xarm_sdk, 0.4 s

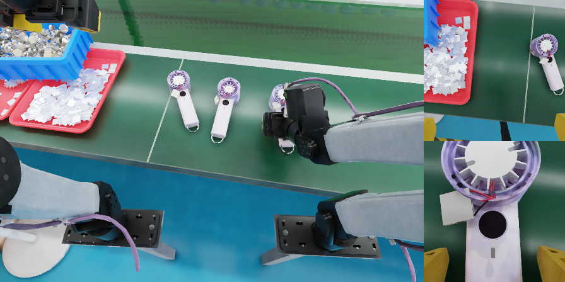R 286 -171 25, 71 0 -70, 1 -100 1, 68. L 279 277 305, 45 1 -89, 0 -100 -1, 89. Camera -90 -3 549, 51 4 -86, 4 -100 -2
right.set_servo_cartesian([286.2, -171.3, 24.9, 179.1, -45.6, 1.5])
right.set_gripper_position(625)
left.set_servo_cartesian([279.1, 277.2, 304.9, -179.4, -26.9, -0.1])
left.set_gripper_position(817)

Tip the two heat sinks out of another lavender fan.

right.set_servo_cartesian([290.5, -170.6, 24.7, 179.6, -46.4, 1.6])
right.set_gripper_position(616)
left.set_servo_cartesian([279.1, 277.0, 304.7, -179.5, -26.9, -0.2])
left.set_gripper_position(820)
